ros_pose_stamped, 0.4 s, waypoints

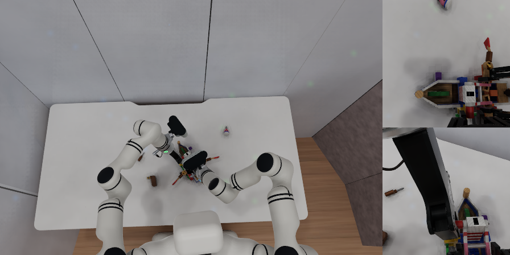R 365 11 84, 49 27 -83, 50 -86 2, 46. L 381 61 95, -10 -32 -94, -83 -49 25, 21. Camera 68 22 1350, 34 -1 -94, -3 -100 0
right_pose: {position: {x: 0.3650, y: 0.0106, z: 0.0840}, orientation: {x: -0.923, y: -0.253, z: -0.281, w: 0.067}}
right_gripper: {position: 0.0462}
left_pose: {position: {x: 0.3814, y: 0.0605, z: 0.0951}, orientation: {x: 0.864, y: -0.475, z: 0.034, w: 0.164}}
left_gripper: {position: 0.0212}

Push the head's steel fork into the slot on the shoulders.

right_pose: {position: {x: 0.3632, y: 0.0087, z: 0.0881}, orientation: {x: -0.923, y: -0.252, z: -0.282, w: 0.065}}
right_gripper: {position: 0.0473}
left_pose: {position: {x: 0.3820, y: 0.0623, z: 0.1002}, orientation: {x: 0.863, y: -0.477, z: 0.038, w: 0.164}}
left_gripper: {position: 0.0215}
